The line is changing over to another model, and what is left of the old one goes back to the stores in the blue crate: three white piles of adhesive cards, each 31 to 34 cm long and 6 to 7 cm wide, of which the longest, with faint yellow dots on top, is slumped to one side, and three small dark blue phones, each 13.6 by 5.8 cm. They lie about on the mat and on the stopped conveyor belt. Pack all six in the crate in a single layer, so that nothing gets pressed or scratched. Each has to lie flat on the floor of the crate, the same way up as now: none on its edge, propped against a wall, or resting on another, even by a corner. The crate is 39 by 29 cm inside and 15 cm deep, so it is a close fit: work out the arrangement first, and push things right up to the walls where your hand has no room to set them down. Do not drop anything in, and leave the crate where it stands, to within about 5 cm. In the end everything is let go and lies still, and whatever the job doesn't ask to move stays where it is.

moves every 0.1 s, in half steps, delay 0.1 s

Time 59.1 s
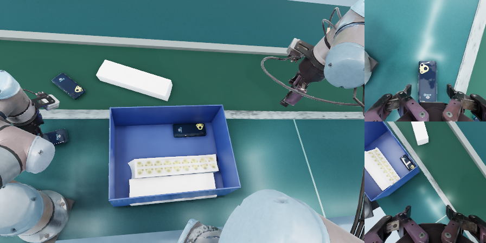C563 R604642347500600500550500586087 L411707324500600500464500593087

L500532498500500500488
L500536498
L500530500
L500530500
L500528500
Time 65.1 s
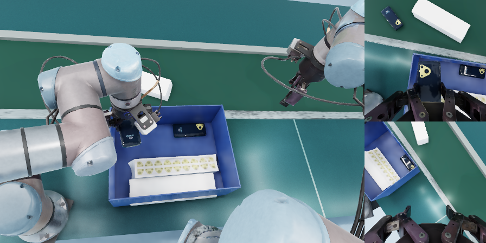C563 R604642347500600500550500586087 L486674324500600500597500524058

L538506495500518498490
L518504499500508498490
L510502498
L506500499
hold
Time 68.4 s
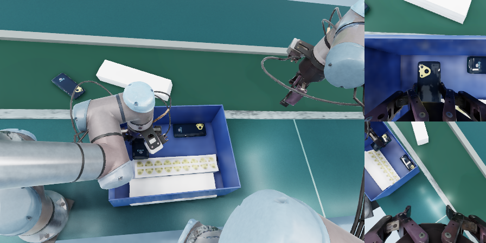C563 R604642347500600500550500586087 L494705324501600500599499513058

L479540518
L477540519
L475540519
L481536516
L484534511
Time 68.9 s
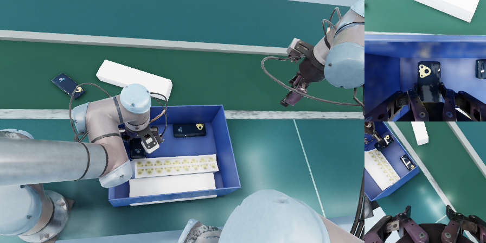C563 R604642347500600500550500586087 L491710327501600500599499513058

L489526506
L493522503
L494516501500500502514
L496510501500500502507
L496506501505500515507
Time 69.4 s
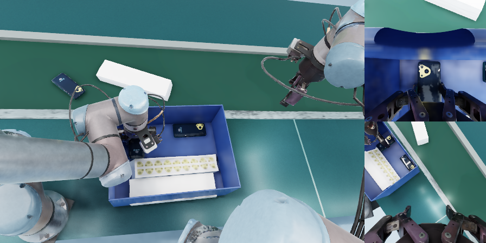C563 R604642347500600500550500586087 L490714327501600500599499513058

L496502501509500529507
L489494498514498540505
L481490497517498548500
L473484495520496551500
L464482494520496553500
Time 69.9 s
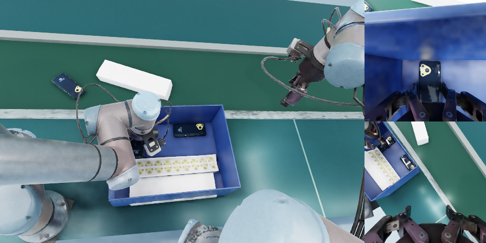C563 R604642347500600500550500586087 L489714327486599504598513514065

L458480494521494555500
L456480492520492553500
L464484494516494542500
L471488495511496528476
L477494498507498517476
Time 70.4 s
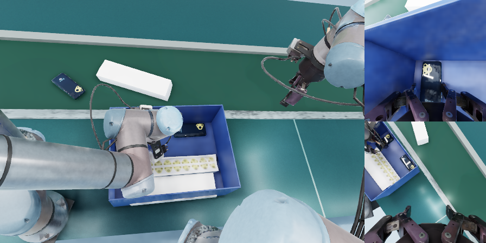C563 R604642347500600500550500586087 L483711326459590513590538520065

L482498499504498509476
L486500499
L495496495500500502490
L502494491
L504492491
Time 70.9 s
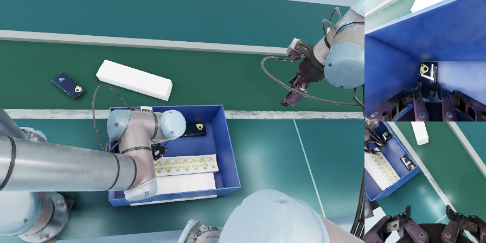C563 R604642347500600500550500586087 L481710326456589514589541521041

L512486486500500500540
L517480485500500500540
L521476482500500500540
L523472479500500500540
L524470477500500500532
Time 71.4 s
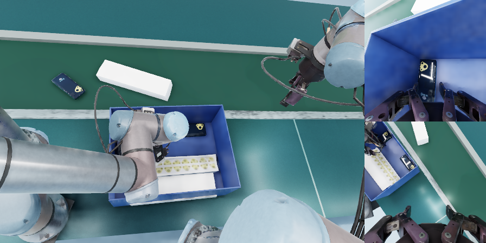C563 R604642347500600500550500586087 L483708324456589514589541521063

L524470477500500500517
L517476483500500500505
L512484488500500500506
L507490493
L504494497
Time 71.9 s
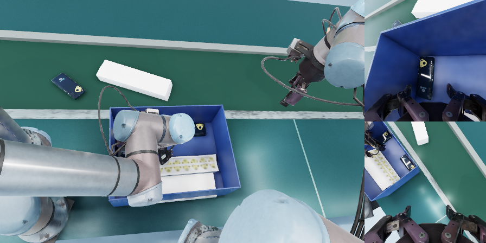C563 R604642347500600500550500586087 L486705321456589514589541521087

hold
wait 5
L501488506499494494500
L502454524496478478500
L502406553492458459500
L495350580490438437500
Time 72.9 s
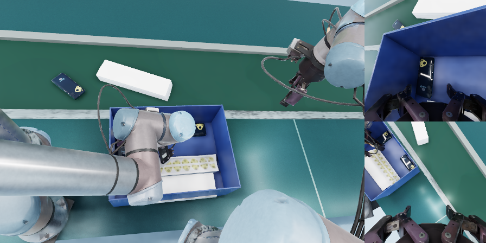C563 R604642347500600500550500586087 L487702321458590513589538524087

L482308599492428422500
L469290604495428420500
L466316588499440431500
L469366563501458451500
L479416539501476471500
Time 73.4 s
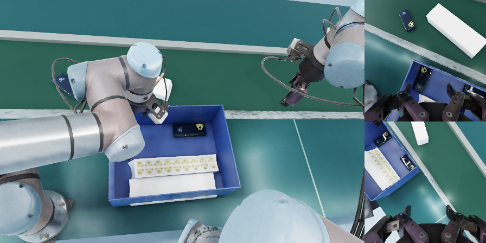C563 R604642347500600500550500586087 L485677334490600500585508552087

L488454521501488484500
L494478509500494492500
L497490505
L498496502
hold
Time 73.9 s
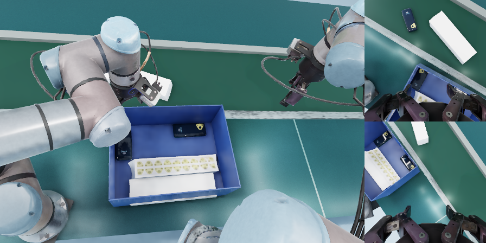C563 R604642347500600500550500586087 L483669338500600500581500559087

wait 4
L496508509
L481522538500496502500
L456544581500490502500
L419570631500482502500
L376596672500476502500
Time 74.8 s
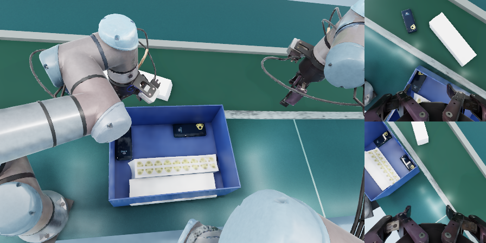C563 R604642347500600500550500586087 L480672344500600500579500561087

L326622700500470500500
L351600660500476500500
L312614659500474500500
L281624647500472500500
L319602611500478500500
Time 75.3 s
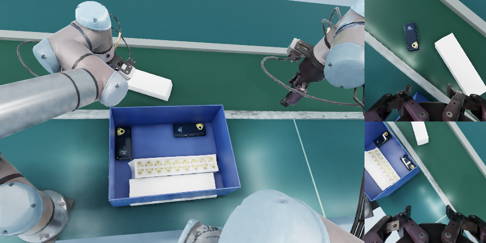C563 R604642347500600500550500586087 L459686367500600500571500570087

L293612600500478500500
L287612581500478500500
L291606566500480500500
L323588545500482500500
L377562527500488500500
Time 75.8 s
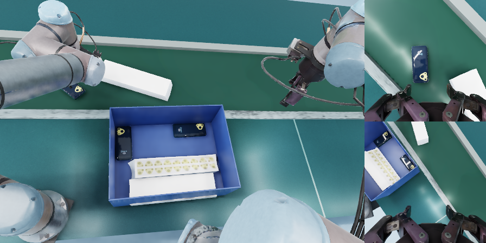C563 R604642347500600500550500586087 L429702383500600500562500578087

L425538514500492500500
L461520507
L480510504
L490506502
L496502501
